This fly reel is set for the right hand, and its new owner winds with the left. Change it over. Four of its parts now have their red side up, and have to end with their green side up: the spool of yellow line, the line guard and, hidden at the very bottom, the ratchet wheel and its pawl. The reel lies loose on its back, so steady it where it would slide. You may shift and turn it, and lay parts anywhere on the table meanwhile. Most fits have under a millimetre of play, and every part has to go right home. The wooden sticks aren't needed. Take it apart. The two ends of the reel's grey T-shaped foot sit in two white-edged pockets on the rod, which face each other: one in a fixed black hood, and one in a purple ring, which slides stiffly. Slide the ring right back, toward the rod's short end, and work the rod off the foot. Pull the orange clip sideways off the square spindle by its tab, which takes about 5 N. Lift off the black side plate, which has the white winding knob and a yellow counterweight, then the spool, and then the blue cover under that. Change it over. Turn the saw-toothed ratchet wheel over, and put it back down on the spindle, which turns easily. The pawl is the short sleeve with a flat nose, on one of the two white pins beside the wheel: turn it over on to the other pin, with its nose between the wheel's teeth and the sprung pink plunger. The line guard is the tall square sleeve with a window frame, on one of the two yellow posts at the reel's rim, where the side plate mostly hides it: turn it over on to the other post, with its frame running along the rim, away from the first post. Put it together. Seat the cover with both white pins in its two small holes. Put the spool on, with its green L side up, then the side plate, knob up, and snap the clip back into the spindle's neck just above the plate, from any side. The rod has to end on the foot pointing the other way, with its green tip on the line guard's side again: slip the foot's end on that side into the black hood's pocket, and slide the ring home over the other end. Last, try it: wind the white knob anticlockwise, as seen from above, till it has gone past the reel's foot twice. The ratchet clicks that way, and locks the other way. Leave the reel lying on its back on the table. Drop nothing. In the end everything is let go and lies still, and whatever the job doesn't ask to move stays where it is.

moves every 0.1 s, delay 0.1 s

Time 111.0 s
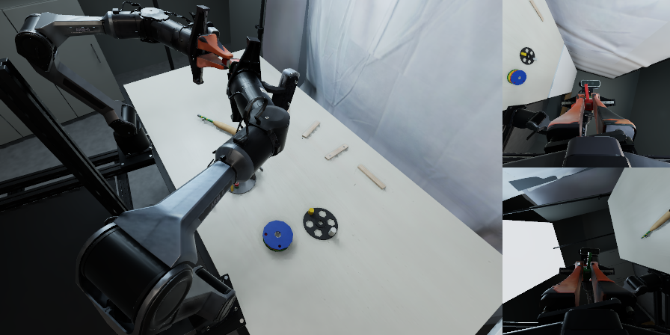C552 R494573376473509596478596484012 L491573380582508443520403516012

R499500499500500500489
R500500500500500501489
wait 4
L500500499500501500524
L500500500500500500524
L500500500501500500517
hold
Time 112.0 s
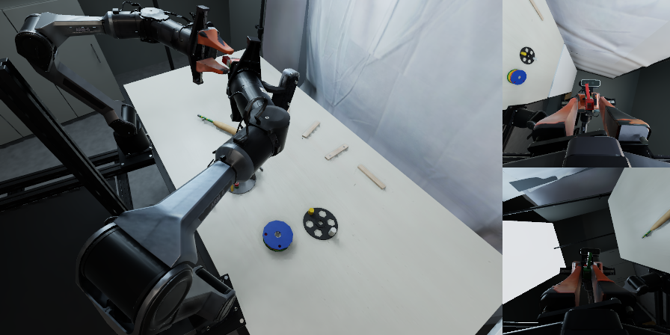C552 R494573376473509596477596485012 L491573379582508443520403516034

hold
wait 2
R501501493 L489499509
R503500486 L477498517
R506514488495500495490 L480511508502503505500
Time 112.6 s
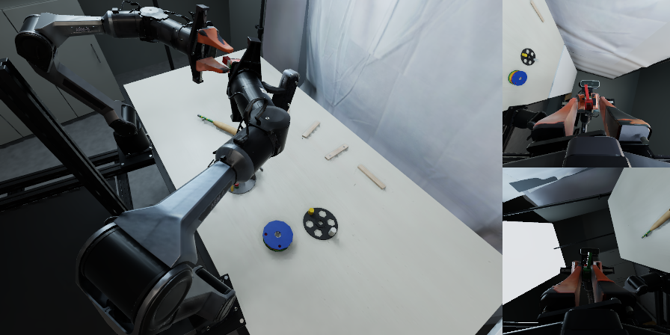C552 R495573376473509596476596484012 L490572382583508444520403515035

R507528494491498490490 L489525493504507511500
R506533499489498489490 L497529487505507513500
R508539501487498488490 L501534487506507515500
R510544502485498488490 L503537487507507516500
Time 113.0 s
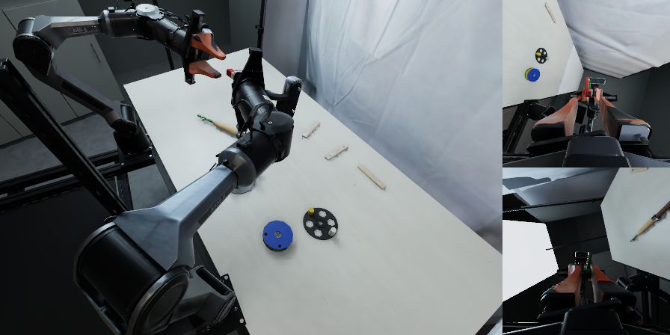C552 R497580374474519595484596477012 L486578382578518441529405510035

R511540502487498489490 L503532489506506514500
R512541501487498488490 L503534489507506515500
R513543500486497486490 L502535489508506515500
R512538499488498487490 L502531490507505513500
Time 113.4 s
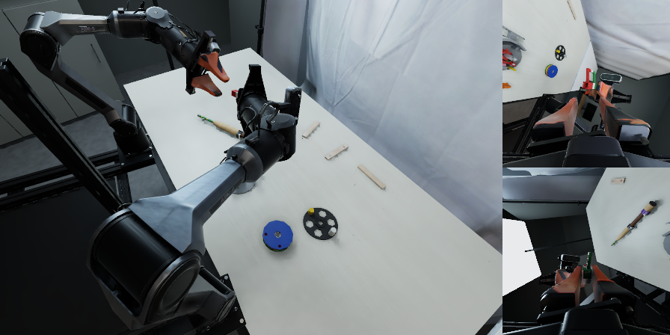C552 R499593374474535590496593463012 L486589378569535437545411500035

R513539497487497487490 L501533492508504514500
R515540496487496486490 L501536493510504514500
R512535496488496488490 L501531495509504512500
R514536494488495487490 L501533496511504512500
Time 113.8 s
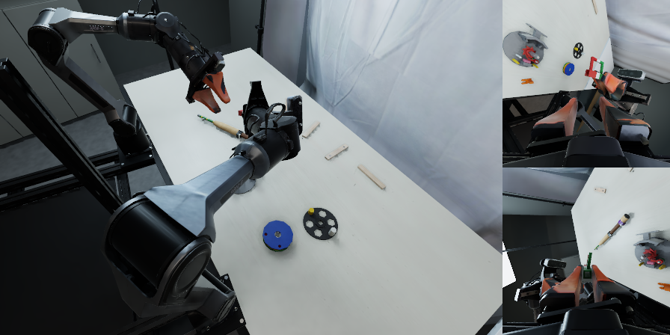C552 R502605373476551583508586450012 L485601374558551437558420488035

R515538493487495486490 L501535497513504513500
R514532494489495488490 L501529497511502510500
R515533493488495487490 L501531499512502510500
R517536491487494486490 L501533499514503510500
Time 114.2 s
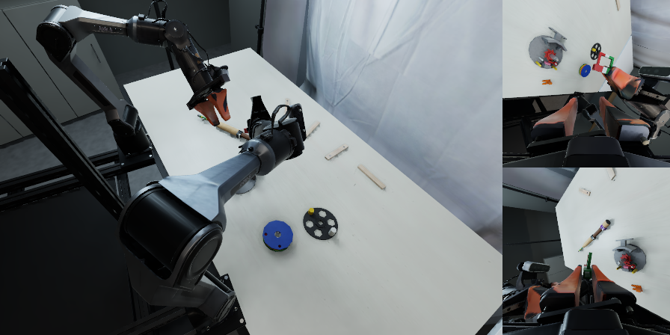C552 R506617371478564574521577440012 L484611373546566441567431475035

R515529493490495487490 L502527500511502509500
R517530491489493487490 L502529502513503509500
R519533488487492485490 L502532502516503509500
R516526490489493488490 L502526501513503507500
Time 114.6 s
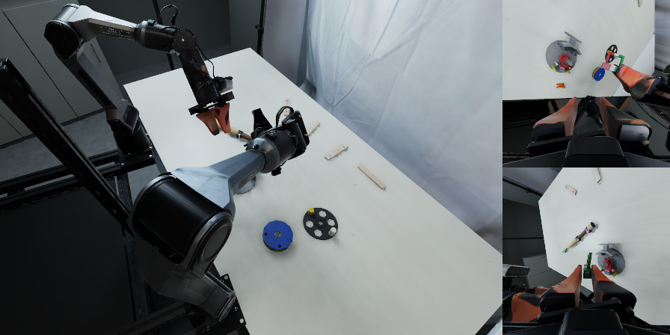C552 R510627367482575564534565432012 L484621372535579449573443462035

R518526489489492487490 L503527503515502506500
R520529488488491486490 L504529504517503506500
R517522491491493488490 L505521503514502504500
R518524489490492488490 L506522504515503503500
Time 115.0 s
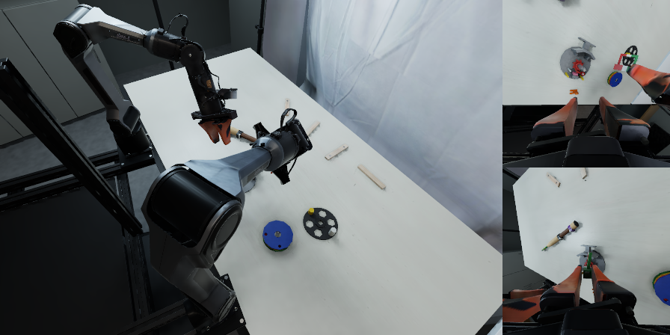C552 R514637363487585551547551428012 L483630373525589462575458450035

R521527487488490486490 L508525504518504502500
R524531484486488485490 L510528504522506501500
R526531482485486484490 L512528504523506501500
R527528482485485484490 L516524503523506498500
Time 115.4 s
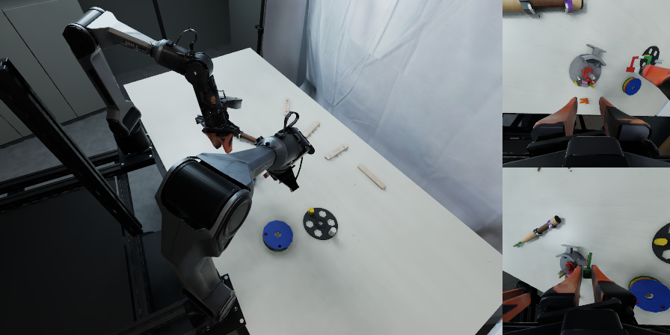C552 R519646358493592538560534427012 L484639374518596479573473438035

R528527483485484484490 L518521501523507496500
R527524484486485485490 L520518498521508494500
R524520487488486487490 L520514496518507493500
R521515490490488489490 L518510495514506493500
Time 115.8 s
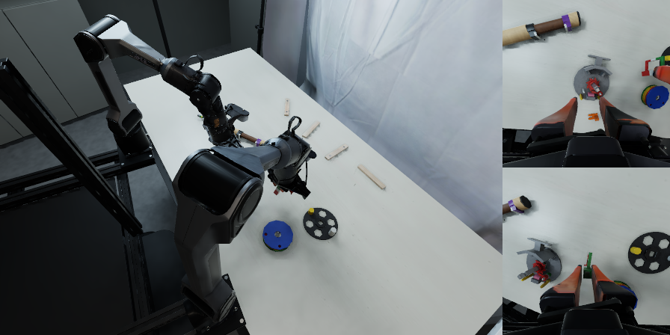C552 R526655352502598522574513434012 L488646374519598503567489426035

R516513494494491492490 L515509495511505494500
R511512498497494494490 L512509496508504495500
R508512500498496495490 L510509496506503496500
R506512499498497497490 L509508496505502496500
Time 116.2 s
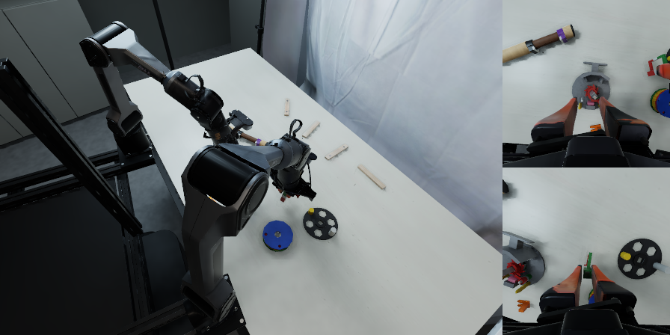C552 R530659350507598516580504440013 L491650373523596514562497422035

R505512497498498498490 L508508496504502496500
R504511497498498498490 L508507496504502496500
R504511497498498498490 L508507496504503497500
R504510497498498498490 L506507496504502498500
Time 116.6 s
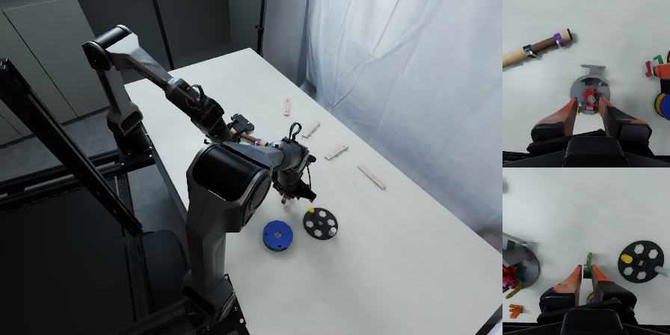C552 R531662350508599515581502441013 L493652373526595518560499420035

R504507498499498498490 L505505497502502498500
R503505498 L505502497
R503503498 L504501497
R503503498 L503501497
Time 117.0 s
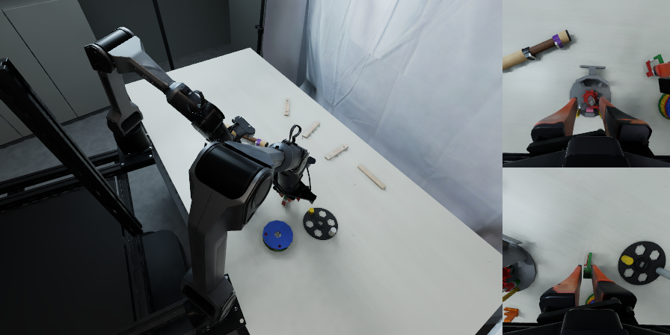C552 R531664349509599514581501442013 L494653373526594520559501419035

R502502498 L503501497
R502502498 L503501497
R502502498 L502501498
R501502499
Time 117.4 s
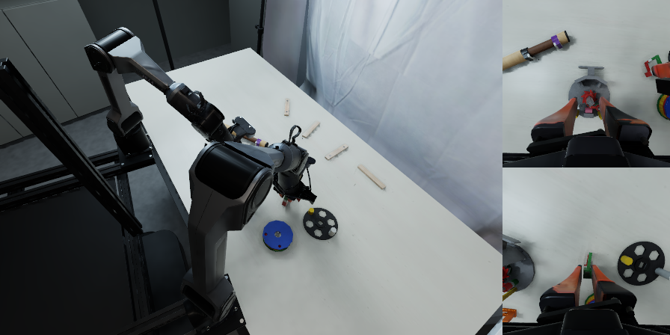C552 R532664349510599514582500442013 L494653372528594520559500419035

hold
hold
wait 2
R500500500500500500514 L499507500
R500500500500500500514 L499513499501499501500
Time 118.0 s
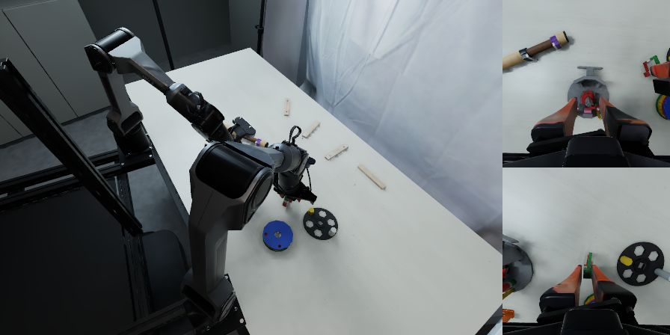C552 R532665349510599514582500443014 L494653372528594520558500419035

R501488501500500500510 L499517499
R502478502501500499500 L499516499
R502472503 L499513500500499500500
R502476502 L499514500
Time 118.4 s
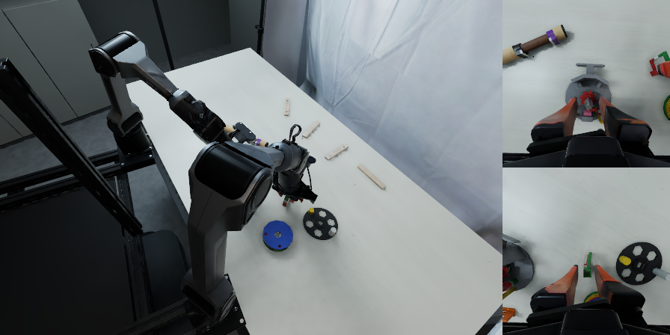C552 R532663349510599514582499443025 L494658372527594521559501419035

R500484501500501500500 L499515500
R500491499 L499515500
R500492500 L499510500
R501492501 L500507500
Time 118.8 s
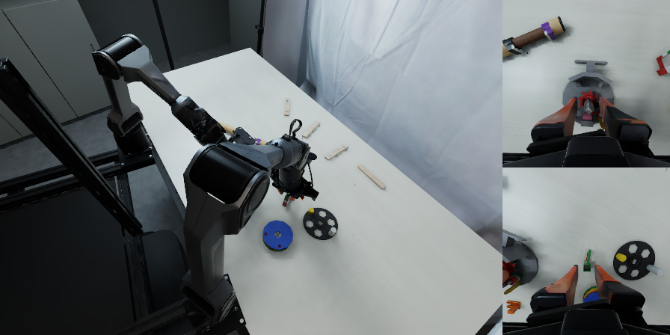C552 R532660349510599513582499443025 L494663372527594521560500420035

R501492501 L500507501
R501492501 L500509501
R501492501 L499510501
R501492501 L499510501
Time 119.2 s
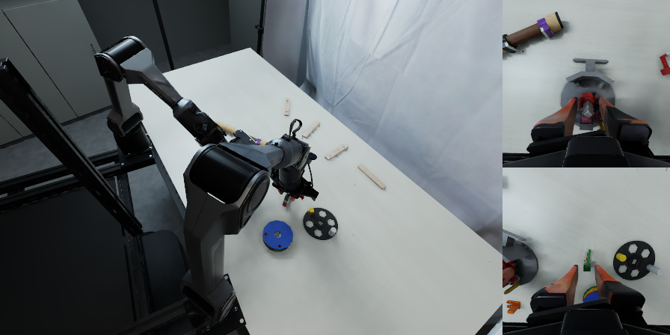C552 R532660349510599513582499443025 L495665371528594521560500420035

R501493502 L499507501
R501495502 L499504501
R501498501
hold
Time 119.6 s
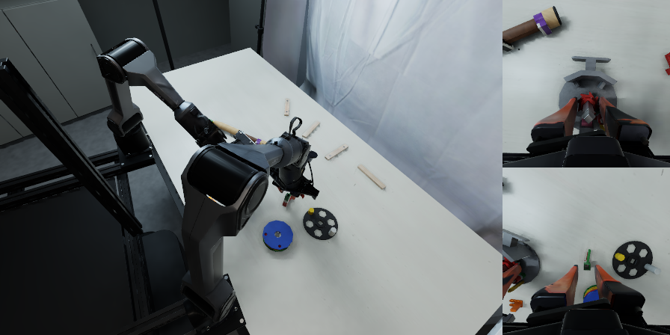C552 R532658349510599513582499443025 L495667371528594521560500420035

hold
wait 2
L500500500500499500465
L500500500500499500465
L499500500500499500477
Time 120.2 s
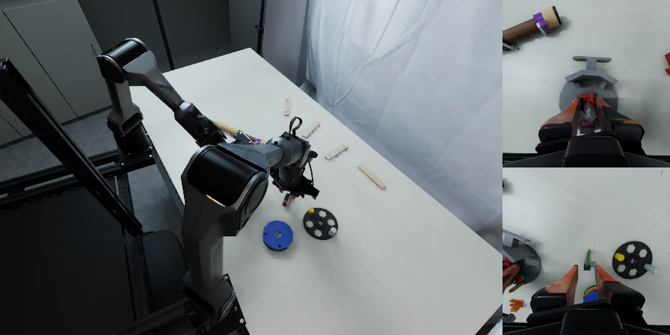C552 R532658349510599513582499443025 L495667371528594521560500420024

L500500500500500500477
L500500500500500500477
L501487500
L502474499500500499490
L502463499
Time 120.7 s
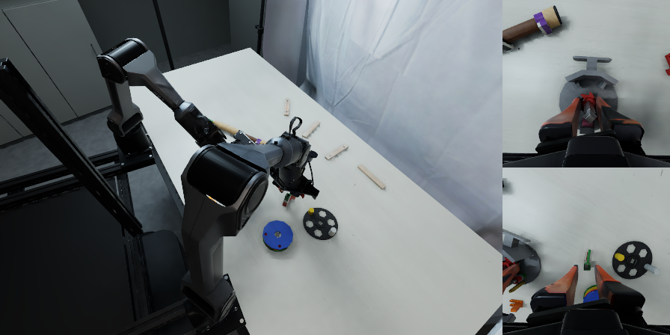C552 R532658349510599513582499443025 L495667372528594521560500420023

L501456499
L499454500
L498455501499500500490
L498468500
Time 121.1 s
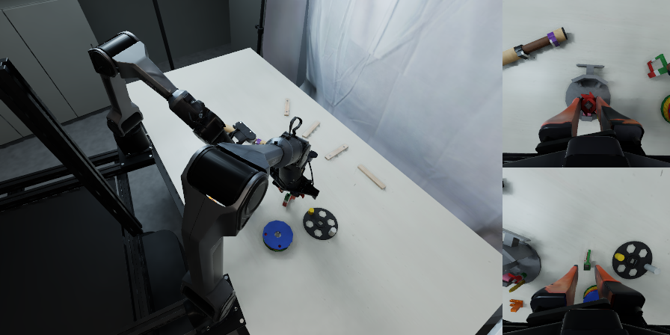C552 R532658349510599513582499443025 L495655371528593522560501420023

L498481500
L499490500
L500492499
L500492499
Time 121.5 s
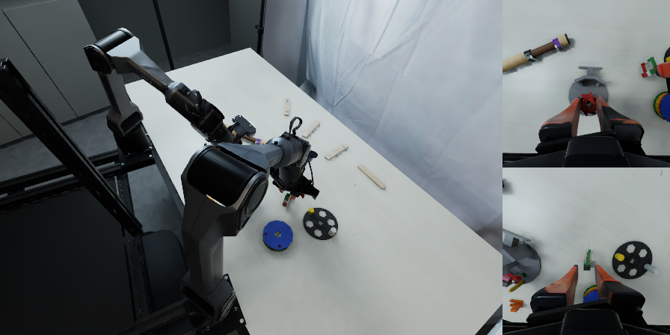C552 R532658349510599513582499443025 L494651372528594522559501419023

L500492499
L500493499
L501495500
L501497500
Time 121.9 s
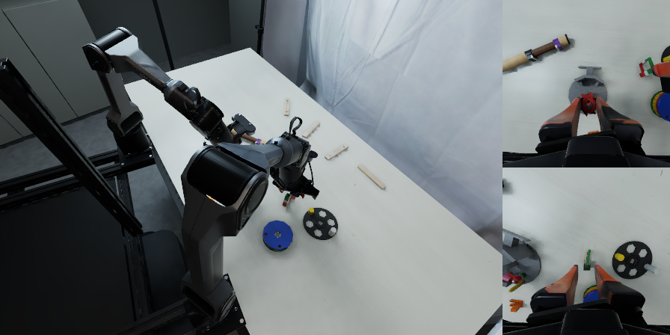C552 R532658349510599513582499443025 L494649371528594521559500420023

hold
hold
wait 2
L494495502493497502490
L488491504486494504490
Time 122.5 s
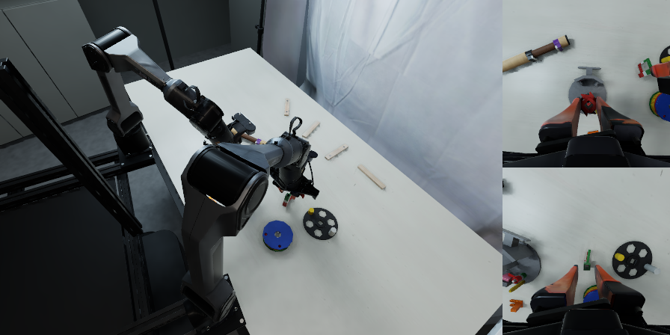C552 R532658349510599513582499443025 L494649371528594520560499420023

R492492505505505505500 L484487504481493504490
R484484510509510509500 L482487502479493504490
R477478515512514514508 L484486499478493503490
R473475517513515516508 L486484497477494502490
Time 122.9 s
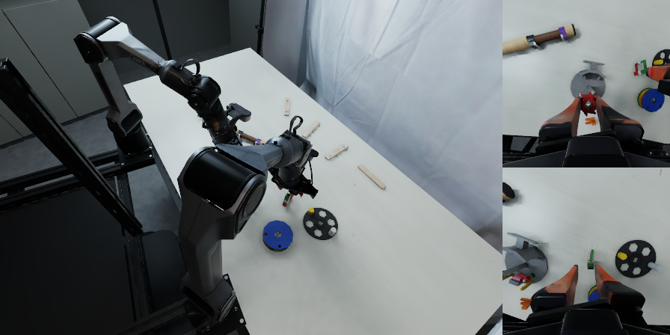C552 R530655351507598518578506438027 L490643373523597503567486427023

R472473518514515517508 L490480496477494499490
R472472518515515517500 L493477495477494497490
R473469519515514517506 L496474494478494494490
R473467519515513518500 L498472494478494492490
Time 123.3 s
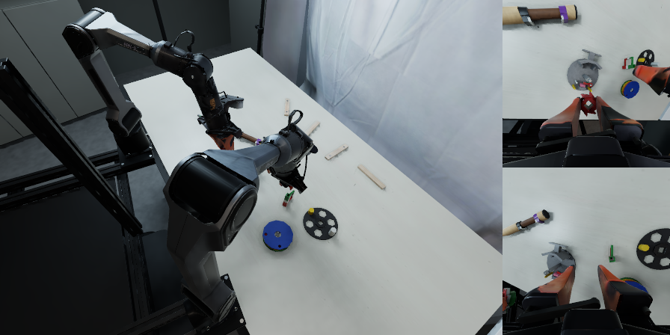C552 R522646357495594534564529429037 L486635372524595480572468439023

R473465519515511519506 L500470495479494491490
R473462519516511519500 L502468497479494490490
R474458519516510519506 L504465499480493488490
R474456519516509519500 L504464500481493487490
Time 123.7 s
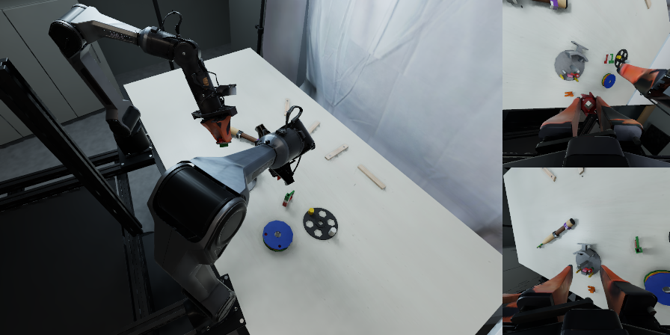C552 R514634363483585551546552428044 L485624371535585460572448454023

R474454518517508519506 L505462502482492486490
R475452517517507519500 L506461503482492485490
R476449515518506519500 L506460506483492484490
R476447513518505519500 L506459508484491483490
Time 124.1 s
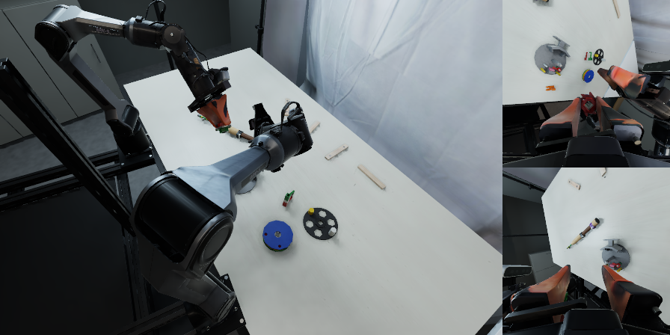C552 R507619368474569567527572436051 L486611372551568447565430472023

R477444511519504519500 L505459511485491482490
R478442509519503519500 L504458513486490482490
R479440506519502519500 L503458515487490482490
R479438504519502519500 L502458517487489482490
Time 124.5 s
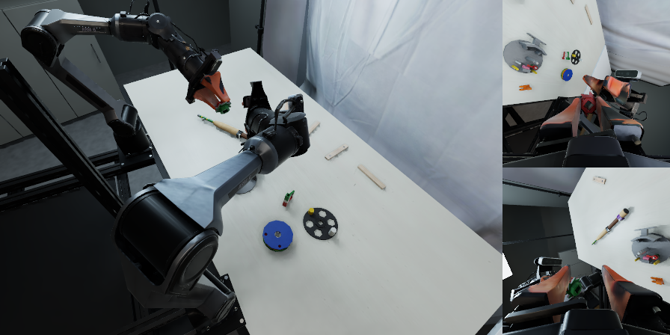C552 R501602372467548581508587451051 L486596375568547443551415491023

R479436501520501518500 L500458519488489481490
R480435498520500518500 L498458521489488481490
R478444510518499516500 L496458522490488481490
R475454522516498513500 L496459523490488482490
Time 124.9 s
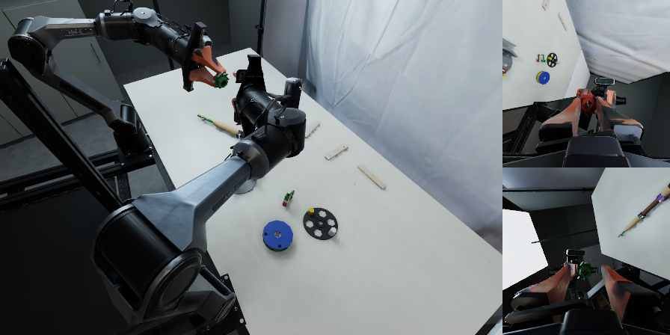C552 R495582373463524590489595471051 L485581381582523447531405507023

R481472519510499509500 L498474517493491488490
R491487513505500505500 L501489510496495494490
R500499507 L503499506498497499490
R501502505 L503503504
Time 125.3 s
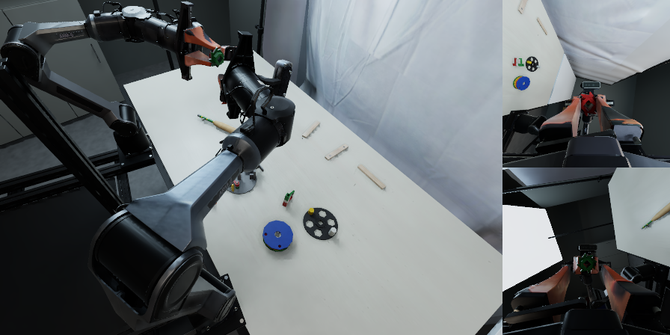C552 R489572377460510591482596481051 L484572385588508452517403515023

R500502505 L503503504
R500502505 L503503503
R500502504 L502502502
R500501502 L502502502
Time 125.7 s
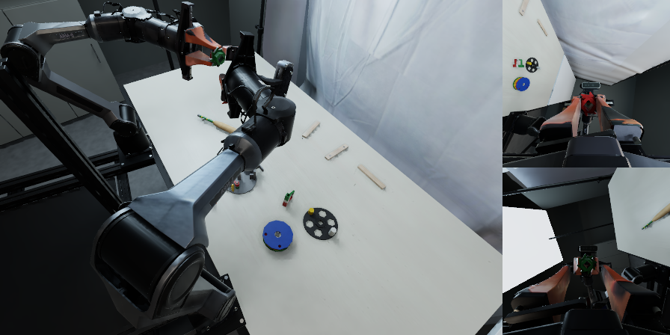C552 R490573378460510591480596481051 L484572386588508454517403516023

hold
hold
hold
R497500503
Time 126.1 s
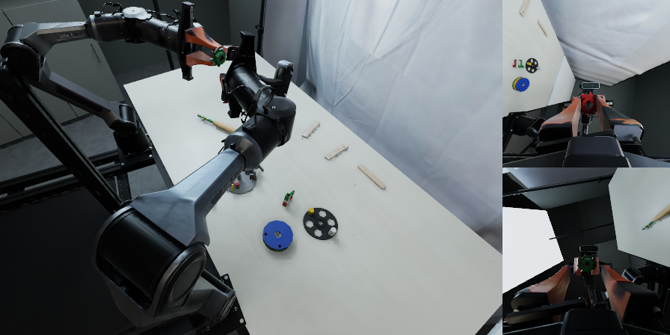C552 R490573378460510591480596481051 L484573386589508454517403516023

R494500507
R494500509500501500500
R495500509
R497500507
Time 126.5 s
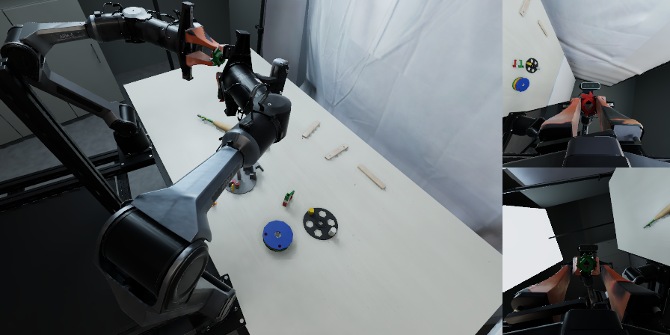C552 R487573380460510591480596481051 L484573386589508454517403516023

R498500507
R498500507
R498500508500501499500
R499500506
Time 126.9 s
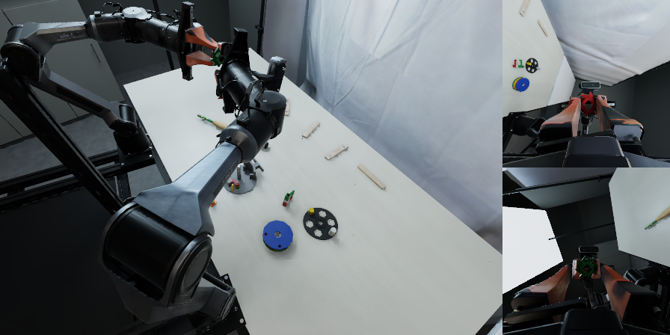C552 R487573383461510591480596481051 L484573386589508454517403516023

R499500504
hold
hold
hold
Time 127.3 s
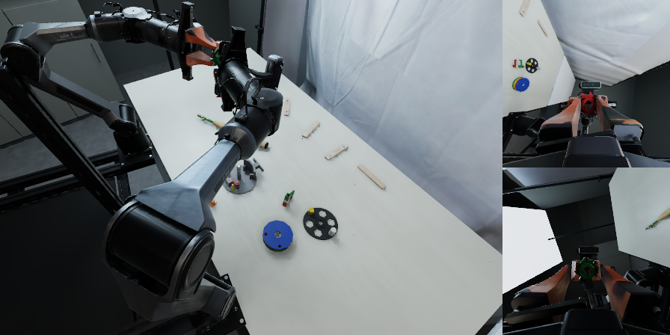C552 R486573384461510592481596481051 L484573386589508454517403516023

hold
R501500500500501500460
R501500500500500500460
R500500500500500500464
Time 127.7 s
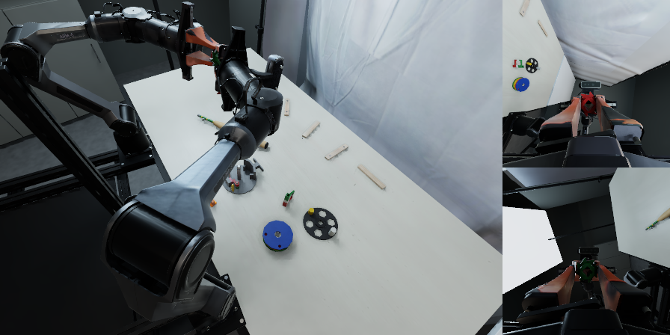C552 R486573384461510592481596481030 L484573386589508454517403516023

R499500499500500500477
R500500499500500500477
R500500499500500500477
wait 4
L500500500500500500524
L500500500500500500524
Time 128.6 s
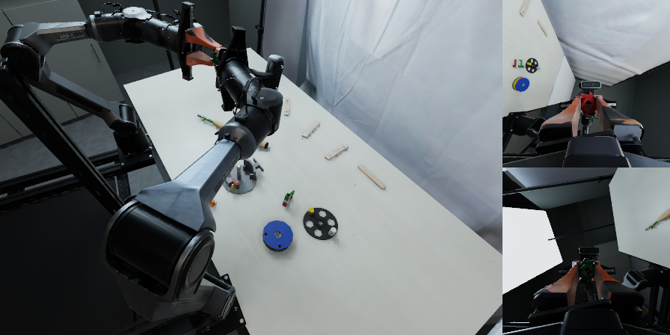C552 R486573384462510592481596481024 L484573386589508454517403516026

L500500500500500500519
hold
hold
hold
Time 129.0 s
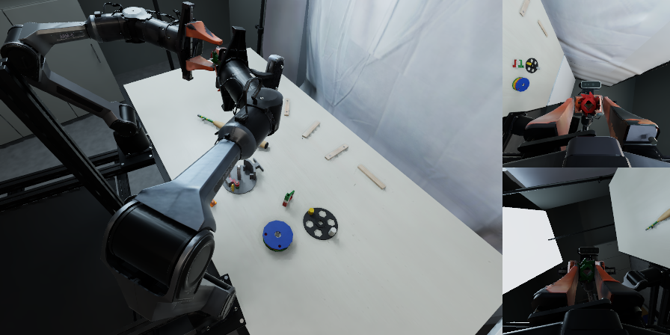C552 R486573384462510592481596481024 L484573386589508454517403516046

hold
R502499493 L488498509501498499500
R505498486 L477497519501497499500
R504498488 L479497514
R501513491496499496490 L483499499
R500530495492499492490 L489501491501504501500
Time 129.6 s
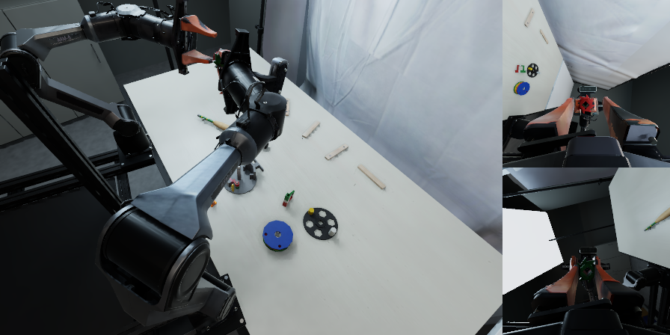C552 R488573381462510592481596481024 L481572392591507459515403518046

R501540496489500490490 L491502491501505501500
R502543495489500488490 L493502492501504501500
R503544495489500487490 L494501494501503501500
R503542496489500488490 L496501495
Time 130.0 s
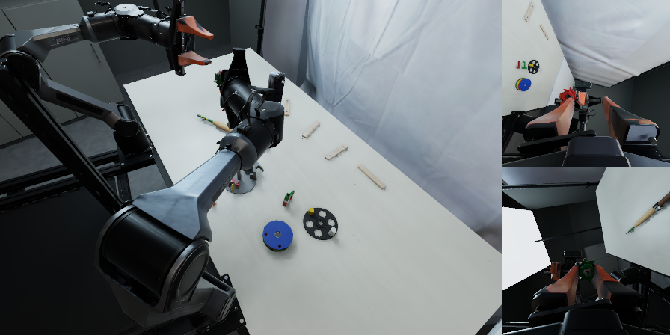C552 R488586379463524590490595470024 L479572391589507456516403518046

R502542495489500487490 L496501496
R503544493488499486490 L496500496
R503542493489499487490 L496500496
R504542491489498486490 L496500496
